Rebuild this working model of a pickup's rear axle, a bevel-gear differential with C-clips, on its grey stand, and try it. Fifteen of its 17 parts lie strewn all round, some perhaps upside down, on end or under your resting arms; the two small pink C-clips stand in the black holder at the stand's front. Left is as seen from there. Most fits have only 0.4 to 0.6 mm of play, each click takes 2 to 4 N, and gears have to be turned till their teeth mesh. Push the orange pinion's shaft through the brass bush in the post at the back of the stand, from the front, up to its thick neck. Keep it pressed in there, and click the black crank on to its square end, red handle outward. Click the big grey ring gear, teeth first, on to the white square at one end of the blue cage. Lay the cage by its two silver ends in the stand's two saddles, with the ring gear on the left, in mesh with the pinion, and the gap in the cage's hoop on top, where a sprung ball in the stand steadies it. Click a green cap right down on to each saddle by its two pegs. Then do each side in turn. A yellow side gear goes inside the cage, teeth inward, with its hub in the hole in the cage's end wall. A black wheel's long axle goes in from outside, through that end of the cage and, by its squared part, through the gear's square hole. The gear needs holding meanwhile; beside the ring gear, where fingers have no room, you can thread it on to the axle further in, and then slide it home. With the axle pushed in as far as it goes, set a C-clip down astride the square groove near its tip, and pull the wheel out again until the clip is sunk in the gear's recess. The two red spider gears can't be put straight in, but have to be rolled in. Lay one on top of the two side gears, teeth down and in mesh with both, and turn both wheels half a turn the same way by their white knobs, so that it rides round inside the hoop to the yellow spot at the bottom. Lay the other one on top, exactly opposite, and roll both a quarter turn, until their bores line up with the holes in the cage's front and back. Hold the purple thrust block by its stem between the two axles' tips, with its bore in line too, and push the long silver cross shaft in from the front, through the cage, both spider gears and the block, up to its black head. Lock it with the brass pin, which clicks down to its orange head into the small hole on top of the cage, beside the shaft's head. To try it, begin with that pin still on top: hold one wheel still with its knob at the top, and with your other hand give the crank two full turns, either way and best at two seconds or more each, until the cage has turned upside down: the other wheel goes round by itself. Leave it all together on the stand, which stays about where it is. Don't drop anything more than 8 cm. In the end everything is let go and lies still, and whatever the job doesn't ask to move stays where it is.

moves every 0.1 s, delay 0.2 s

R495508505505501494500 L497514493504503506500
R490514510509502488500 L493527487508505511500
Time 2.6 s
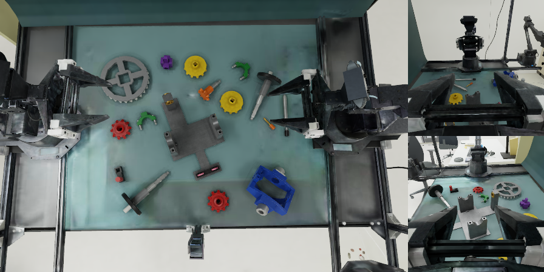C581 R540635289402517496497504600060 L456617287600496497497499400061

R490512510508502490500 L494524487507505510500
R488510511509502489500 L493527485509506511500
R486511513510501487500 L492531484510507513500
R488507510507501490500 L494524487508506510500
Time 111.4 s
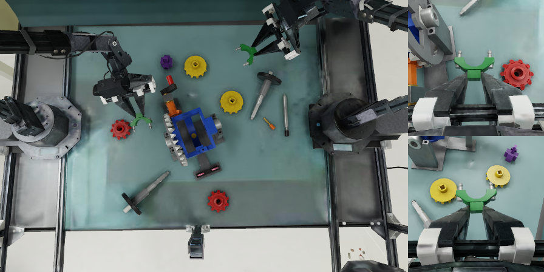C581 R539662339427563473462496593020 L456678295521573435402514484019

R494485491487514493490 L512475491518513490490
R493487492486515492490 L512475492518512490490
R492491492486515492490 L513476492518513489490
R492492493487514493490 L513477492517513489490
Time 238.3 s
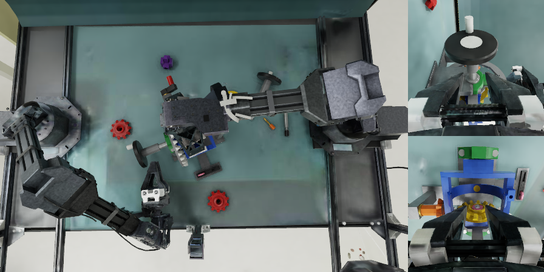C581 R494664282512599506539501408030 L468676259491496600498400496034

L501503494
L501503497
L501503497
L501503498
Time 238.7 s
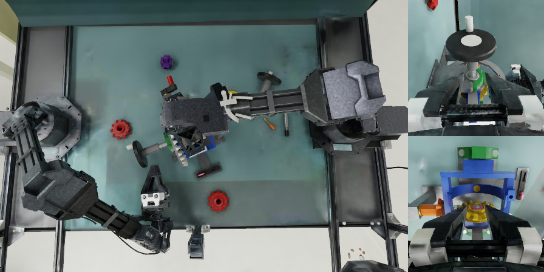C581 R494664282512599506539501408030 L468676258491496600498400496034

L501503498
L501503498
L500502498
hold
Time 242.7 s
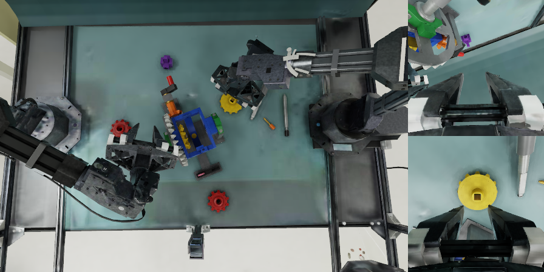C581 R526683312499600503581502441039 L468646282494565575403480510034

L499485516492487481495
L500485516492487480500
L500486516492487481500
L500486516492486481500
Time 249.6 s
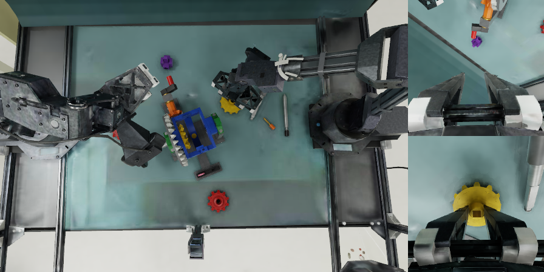C581 R527695312499600501581502441024 L467628298516584552422543454030

hold
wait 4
R500485500 L502508505
R499469499 L503516509
R497462500500500502500 L503520513
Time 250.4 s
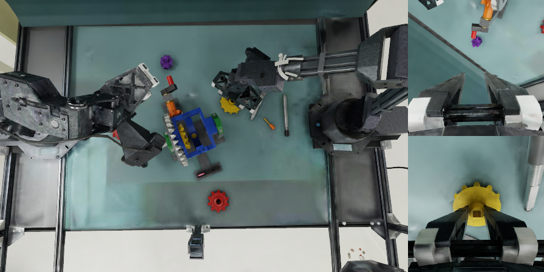C581 R527695312500600501581501441024 L467628298517584552422543454030

R494456500500500504500 L501515509
R494454500499499504500 L500509505
R493452500499499504500 L499505502
R492452500499500505500 L498504502
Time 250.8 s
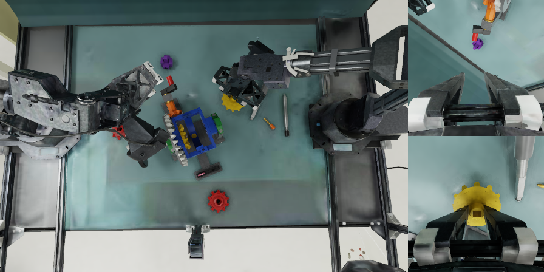C581 R527682311500600500581500441024 L468632301517584551423544454030

R490451501498500506500 L498504501
R489452502497500507500 L498504502
R485453502496500509500 L499502502
R481453501496501510500
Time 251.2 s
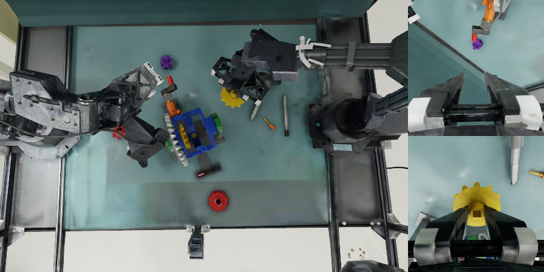C581 R524668311496600497581502442024 L468633301516584551422543454030

R480455501495501511500
R475459501493501514500
R469463502492501517500
R463473502490501520500
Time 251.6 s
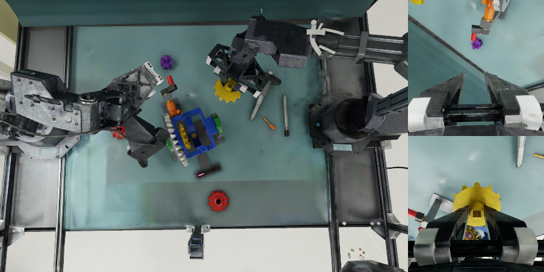C581 R518656310486598490580506440024 L468633301516584552422543454030

R460483502489501521500
R459491502488502521500
R458493503488502521500
R458492502488502521500
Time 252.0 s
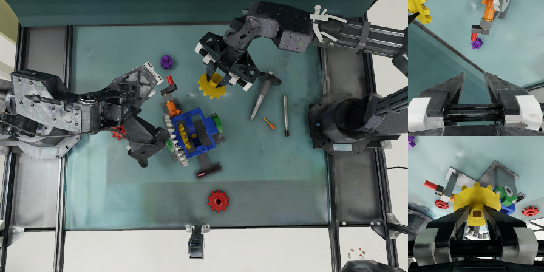C581 R505650310464591478577515438024 L468633301516584552422543454030

R458492502488502521500
R458491503488503521500
R458491503488503521500
R471491504492503515500
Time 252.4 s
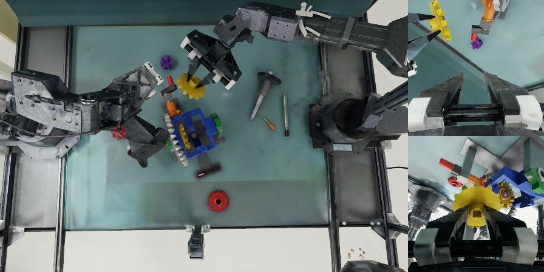C581 R490650310443574465571524434024 L468633301516584552422543454030

R475490504493503514500
R475490503493502514500
R474491503492502513500
R482491504494502509500
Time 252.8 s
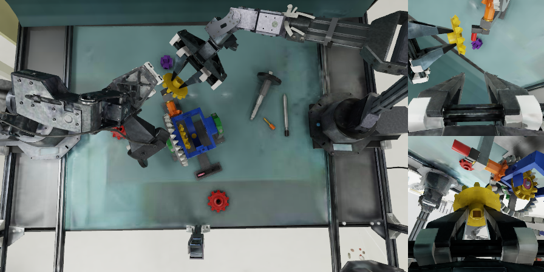C581 R483650310433563461567528431024 L468633301516584552422543454030

R484490504496502509500
R485488505497502509500
R485489504497502509500
R487488504497501508500
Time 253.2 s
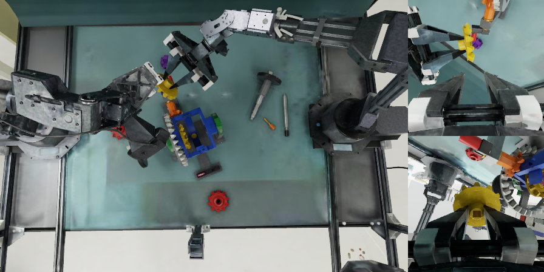C581 R477650310427554457564529429024 L468633301516584552422543454030

R488489504497501507500
R488488505497501507500
R488488504497501507500
R490488504498502507500
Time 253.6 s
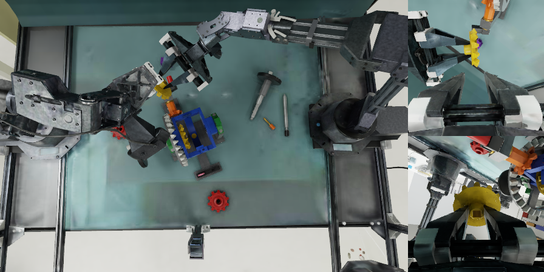C581 R474650310425549456562530427024 L468633301516584552422543454030

R493489504498501505500
R496489504499501504500
R497490503500501503500
R497489504500501503500
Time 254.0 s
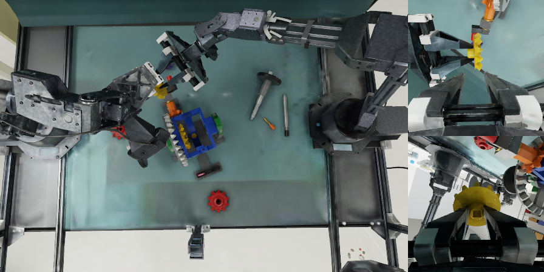C581 R472650310423546455561530426024 L468633301516584552422543454030

R498489504500501503500
R498490503501501503500
R499493502
R499494500
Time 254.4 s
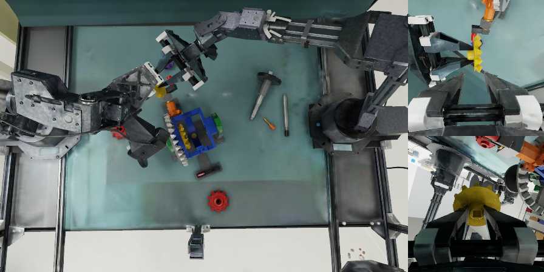C581 R471649310422544456560531426024 L468633301516584552422543454030

R500494500
R500495500
R500495499
R501496500
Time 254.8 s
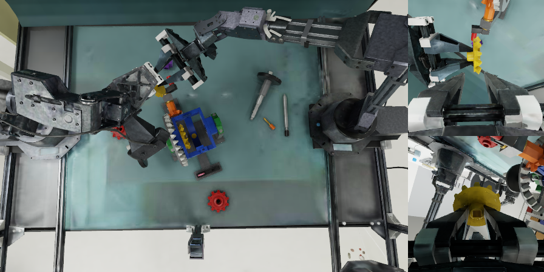C581 R471648311422544456559532426024 L468633301516584552422543454030

R500498499
hold
hold
hold
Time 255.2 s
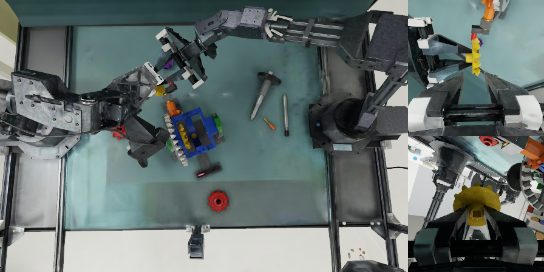C581 R471647311421544456559532426024 L468634301516584552422543454030

hold
L501508503
L502514507501501499500
L501516508
L500514508
L501512507
L501511506
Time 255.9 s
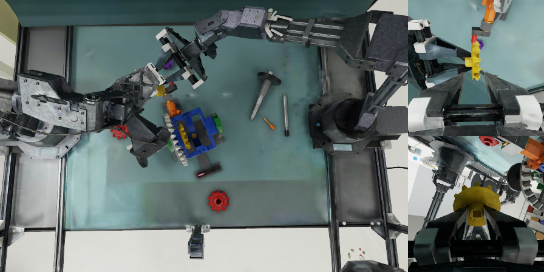C581 R471647311421544456559532426024 L469638303517584552422544455030

L500509505
L500508505
L500509505
L501510505
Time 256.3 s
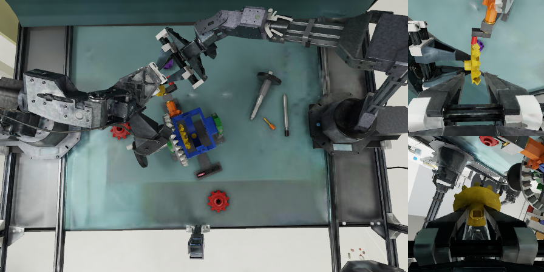C581 R471647311421544456559532426024 L469640305518584552422544455030

L500509505
L500506504
L499504503
L499503501
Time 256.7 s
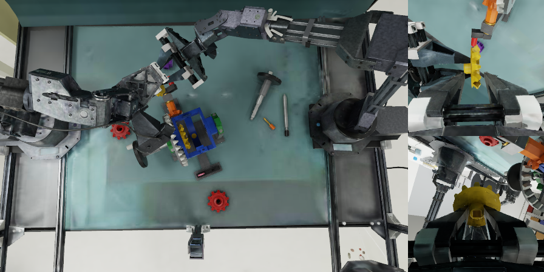C581 R471647311421544456559532426024 L470642306518584552422544455030

L499503501
L499503501
L499502501
hold
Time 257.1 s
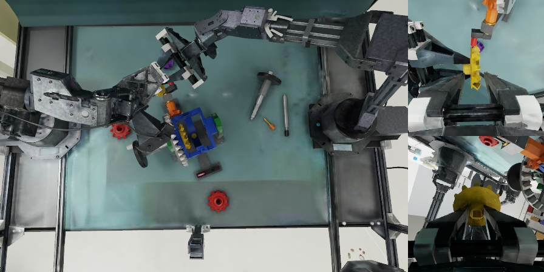C581 R471647311421544456559532426024 L469643306517584552422544455030

hold
hold
L500500500501500500477
L500500500501500500477
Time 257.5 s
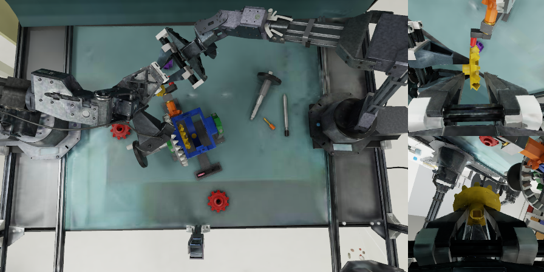C581 R471647311421544456559532426024 L469643306517583552422544455024

L500500500500500500489
L500500499500500500494
L500500499500500500494
L500500499500500500494
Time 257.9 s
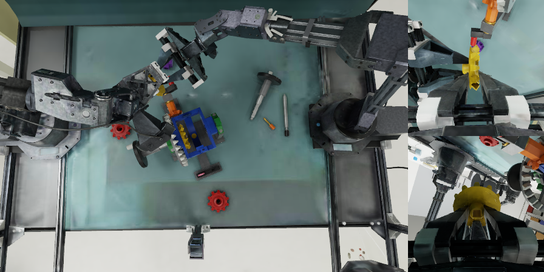C581 R471648311421544457559532426024 L469643307517583553423544455014

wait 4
R500500500499500500516
R500499500499500500516
R500499501500500500510
hold
hold
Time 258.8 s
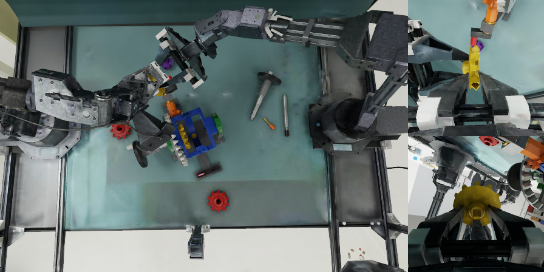C581 R471647311421544456559532426039 L469643307517583553423544455014

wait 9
R506497503
R511494506
R514493509
R511495507
R510498504
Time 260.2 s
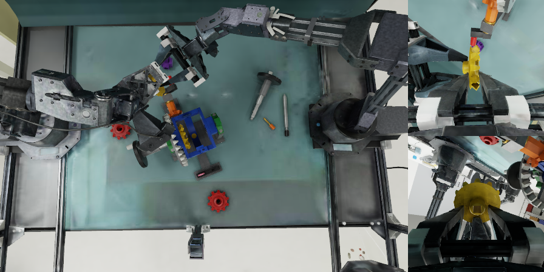C581 R473645312421543456559533426039 L469643307517583553423544455014

R510498502
R510498503
R510498504
R510498504
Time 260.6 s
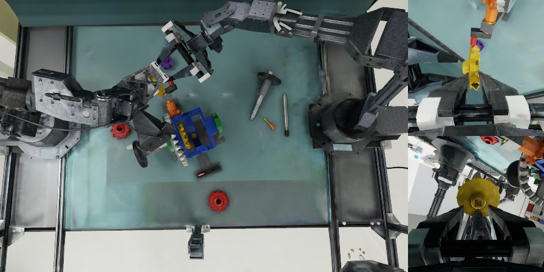C581 R476643314421543456559533426039 L469643307517583553423544455014

R510498504
R508499502
R505501501
R504502500
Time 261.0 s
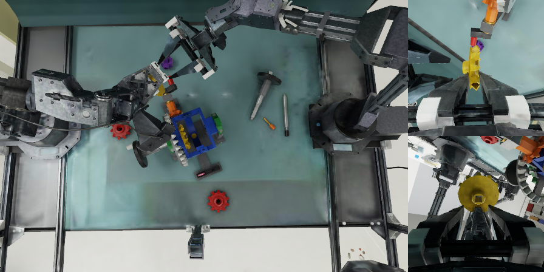C581 R478642315421543456559533426039 L469643307517583553423544455014

R503502500
R503502500
R503502500
R503502500
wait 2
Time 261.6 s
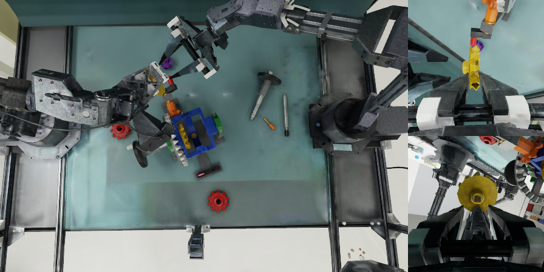C581 R479643315421544456559532426039 L469643307517583553423544455014

hold
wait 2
R512506501504499495500 L512502491495503502490
R525515501507497490500 L524504481489506504490
R526515502507497489500 L526504481488505505490
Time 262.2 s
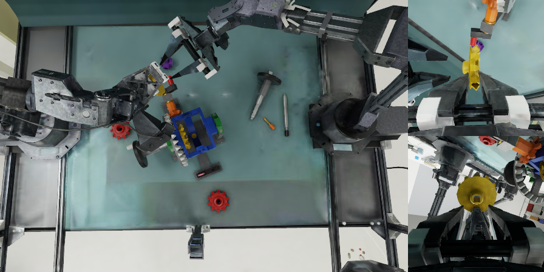C581 R481644315423547457561532427039 L471644304517585549420541456013

R529518503508496488500 L528503480487505505490
R532521503508496486500 L530503479485505505490
R529518502507496487500 L527503482486504504490
R530519503507496487500 L527504481486504505490
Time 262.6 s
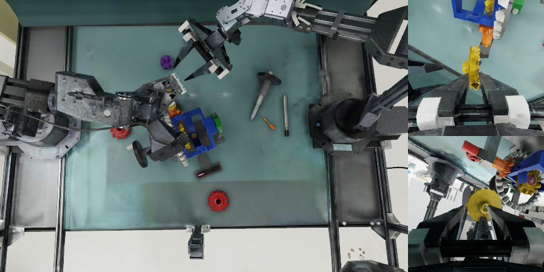C581 R490649316432560458567529432039 L480646297514592536415529457013

R532521503508496486500 L530503479485505505490
R529519503507497487500 L527501482487504504490
R529519503508497487500 L527501481486505504490
R532521503508496486500 L530501479484506505490
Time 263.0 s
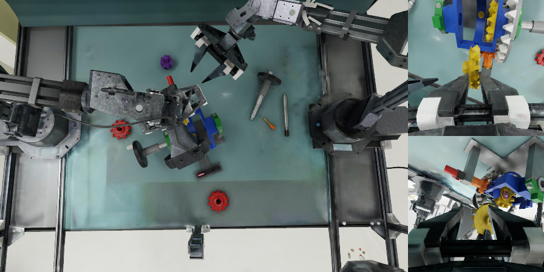C581 R501655316444573461574523437039 L490648289509597520410517459013

R529519503507496487500 L527501482486505505490
R531521503507496486500 L516498490491502502490
R535523504509496485500 L506495497496500500490
R529520502507496487500 L502494501
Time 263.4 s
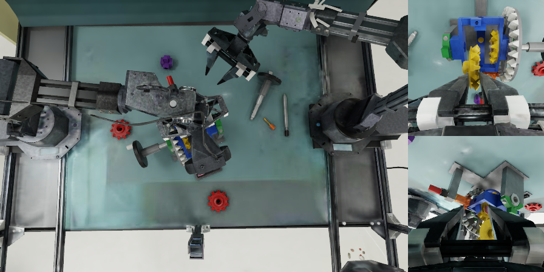C581 R513661317459585466580516443039 L498650282503600506407505464013

R530520502507496487500 L501494502
R534523502508495485500 L501494502
R529520501507496486500 L501494502
R529520501507495486500 L501495502
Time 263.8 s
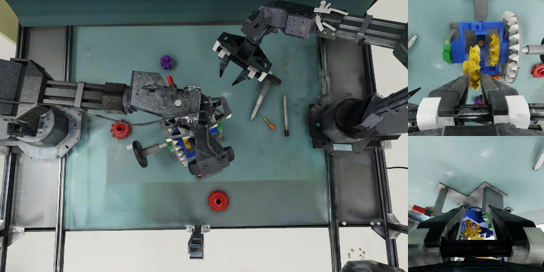C581 R523666319472592472584509446039 L499650282503600505407504464013

R533522500508495485500 L500496502
R529520500507495486500 L500497501
R529520501507495486500 L500497500
R529520501507495486500 L499497500
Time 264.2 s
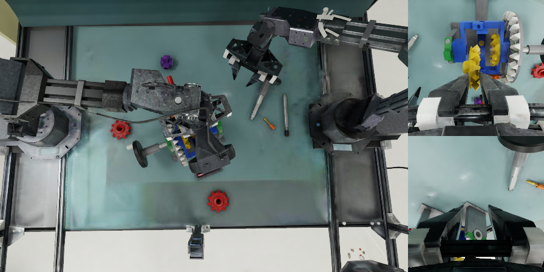C581 R533672320487597479587501450039 L499649283503600505407504463013

R529520501507496486500 L500497500
R519514500505496490500 L499497500
R516513500504496492500 L499497500
R516512500504497492500
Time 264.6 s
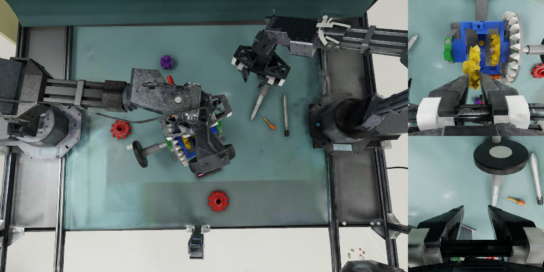C581 R542677320500599485588493453039 L499649283503600504407504463013

R516512500504497492500
R513511500503497493500
R511510500503498494500
R510509500502498494500
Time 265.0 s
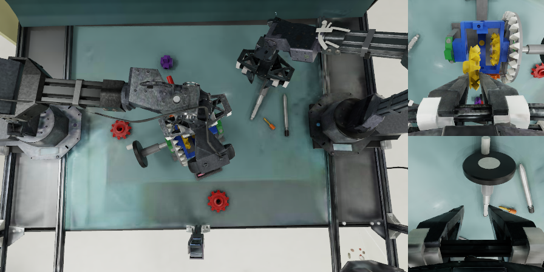C581 R547679320507599489589489455039 L499649283504600504407505463013

R510509499502498494500
R510509499502498494500
R510509499502498494500
R507508500502498495500
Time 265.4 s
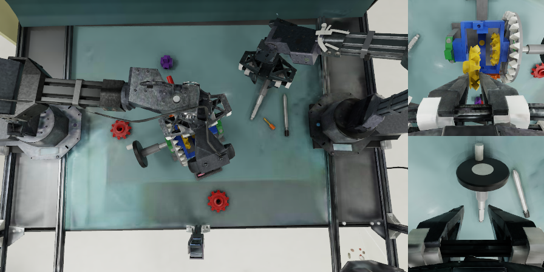C581 R549680321511599491588487455039 L499648283504600504407505463013

R505506500501498496500
R503505499501498497500
R503505499501498497500
R502506499501498497500
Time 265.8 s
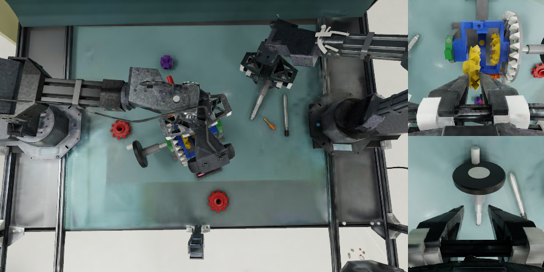C581 R550681321512599492588485456039 L499648283504600504407505463013

R502505499
R502505499
R502504500
R501504500
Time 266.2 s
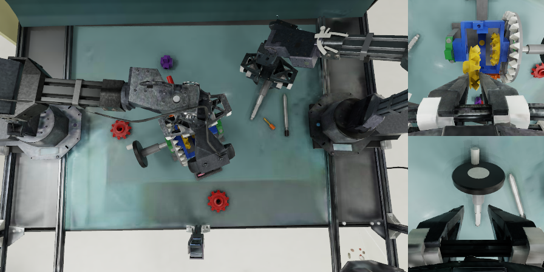C581 R551681321514599493589485457039 L499648283504600504407505463013

R501502500
hold
hold
hold
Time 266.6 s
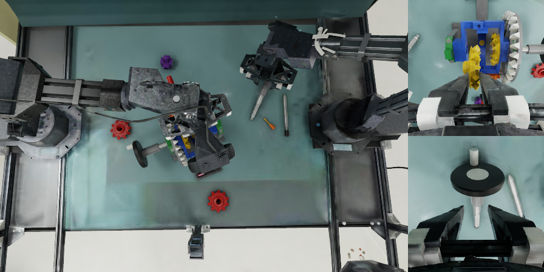C581 R551682321515599493589483457039 L499648283504600504407505463013

hold
R500503499
R501506499
R501506500
R501507500499501499500
R501508499
R501507499
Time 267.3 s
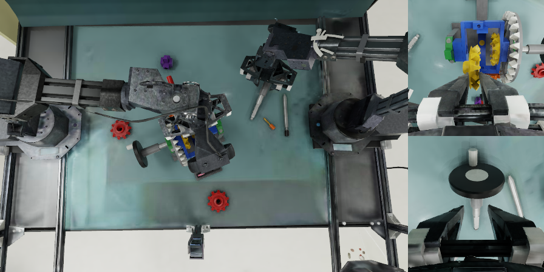C581 R552684320516598493589483457039 L499648283504600504407505463013

R501506499
R501507499
R501506500
R501506500499501499500
